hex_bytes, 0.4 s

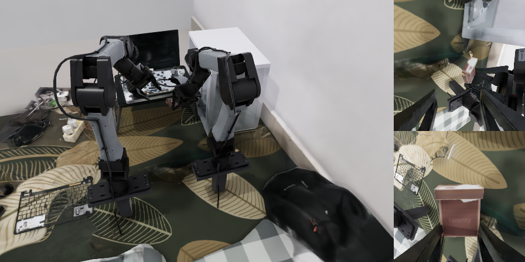R -65 654 862, -52 85 -2, 63 40 66, 43. L -159 596 870, 54 82 18, 77 -57 30, 56. Camera 942, 1 67 74, 100 -1 0

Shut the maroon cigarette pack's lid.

7FD7FC7FA80A80280798080385B8477FF7E182A6ED
